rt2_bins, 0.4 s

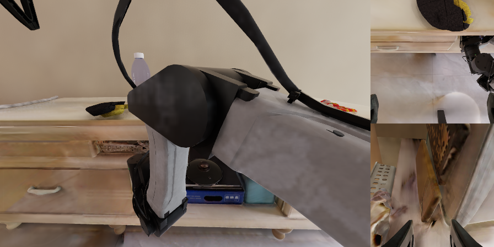R 469 135 -192, 96 23 -16, -14 -10 -98, 34. L 269 266 188, 47 2 -88, 1 -100 -2, 98. Camera 54 -6 105, 95 3 -32, 3 -100 -2

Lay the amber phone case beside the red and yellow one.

0 132 128 122 132 126 126 167 128 128 128 128 128 128 0
